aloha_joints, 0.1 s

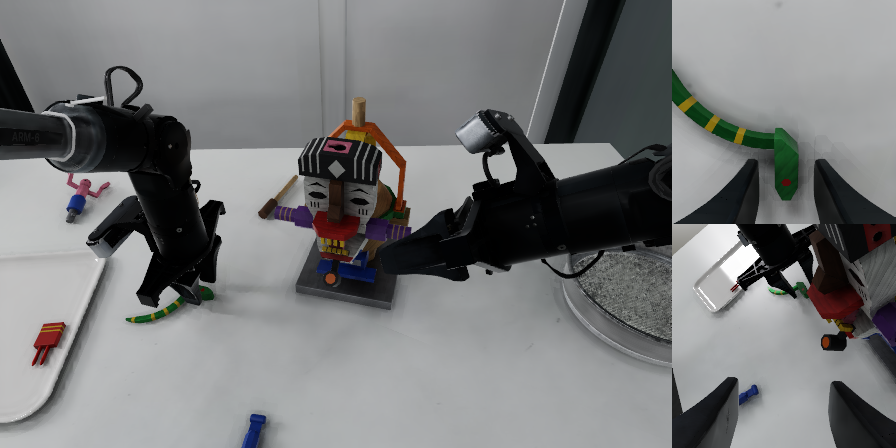R joints 7 87 -47 76 56 -83, 298 -85 185, 25 81 -52, 73 -52 -45, 47. L joints -17 123 -88 -2 56 -89, 407 162 23, 4 -3 -100, 95 -30 5, 30. Camera -2 -21 470, 76 1 -65, 0 -100 -1
[-0.303, 2.149, -1.540, -0.037, 0.972, -1.549, 0.31, 0.129, 1.521, -0.815, 1.332, 0.970, -1.447, 0.48]

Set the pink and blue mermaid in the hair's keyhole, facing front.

[-0.312, 2.155, -1.523, -0.026, 0.951, -1.562, 0.30, 0.129, 1.521, -0.815, 1.332, 0.970, -1.447, 0.48]
